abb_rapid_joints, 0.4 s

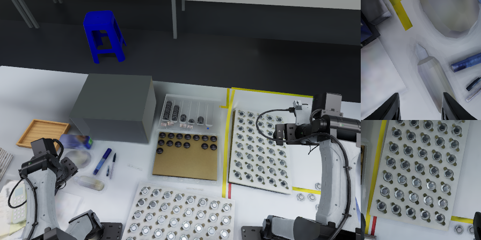R joints -12 78 97 -83 -6 -11, 279 -374 305, 45 2 -89, 2 -100 -1, 98. L joints 28 60 52 -64 -5 -21, 180 450 150, 23 22 -95, 76 -64 3, 39. Camera -102 -20 943, 57 3 -82, 3 -100 -2
T_ROB_R: MoveAbsJ [-12.0,77.8,97.4,-83.4,-6.5,-11.3], vmax, fine, tool0;
T_ROB_R: g_MoveTo 98.2;
T_ROB_L: MoveAbsJ [28.5,60.0,51.6,-63.6,-5.1,-20.8], vmax, fine, tool0;
T_ROB_L: g_MoveTo 39.0;

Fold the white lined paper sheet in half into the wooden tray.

T_ROB_L: MoveAbsJ [34.6,63.1,36.6,-48.7,-10.1,-35.0], vmax, fine, tool0;
T_ROB_L: g_MoveTo 33.0;
